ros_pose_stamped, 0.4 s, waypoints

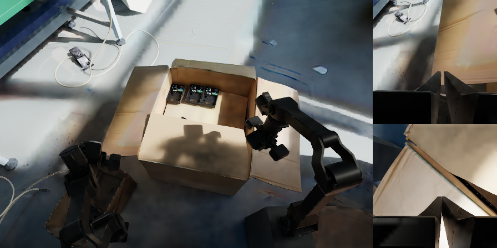R 286 -240 246, -13 3 -99, 90 42 -11, 0. L 290 399 264, 78 11 -62, -10 -95 -28, 4. Camera -48 50 1061, 48 0 -88, -3 -100 -2
right_pose: {position: {x: 0.2859, y: -0.2401, z: 0.2458}, orientation: {x: -0.536, y: -0.841, z: 0.022, w: 0.065}}
right_gripper: {position: 0.0000}
left_pose: {position: {x: 0.2899, y: 0.3993, z: 0.2643}, orientation: {x: -0.894, y: 0.105, z: -0.422, w: 0.110}}
left_gripper: {position: 0.0039}

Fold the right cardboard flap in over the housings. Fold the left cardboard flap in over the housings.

right_pose: {position: {x: 0.2487, y: -0.3157, z: 0.2473}, orientation: {x: -0.718, y: -0.679, z: -0.032, w: 0.149}}
left_pose: {position: {x: 0.2834, y: 0.4149, z: 0.1418}, orientation: {x: -0.893, y: 0.111, z: -0.419, w: 0.119}}
left_gripper: {position: 0.0000}
